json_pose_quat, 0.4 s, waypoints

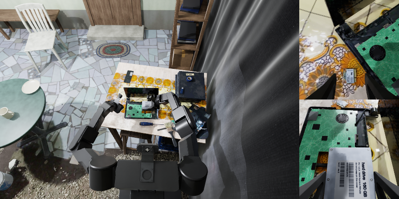R 564 24 42, 4 75 -66, 100 0 6, 70. L 541 242 53, 47 -34 -81, -58 -81 0, 44. Camera -105 -28 1265, 51 3 -86, 4 -100 -2
{"right": {"position": [0.564, 0.024, 0.042], "rotation": [0.270, -0.638, -0.652, -0.308], "gripper": 0.070}, "left": {"position": [0.541, 0.242, 0.053], "rotation": [0.092, 0.906, -0.293, 0.291], "gripper": 0.044}}

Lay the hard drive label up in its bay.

{"right": {"position": [0.564, 0.026, 0.041], "rotation": [0.274, -0.637, -0.649, -0.312], "gripper": 0.028}}
